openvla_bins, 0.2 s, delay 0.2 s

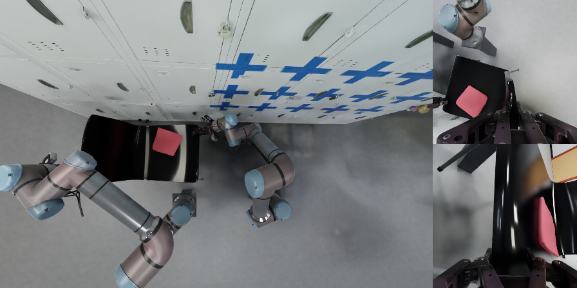R -142 -70 1301, -79 25 56, -60 -7 -80, 58. L -581 126 847, 10 9 99, -97 23 7, 14. Camera 1327, 9 -9 -99

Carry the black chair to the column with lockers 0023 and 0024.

119 128 127 128 128 128 137 119 128 127 128 128 128 0
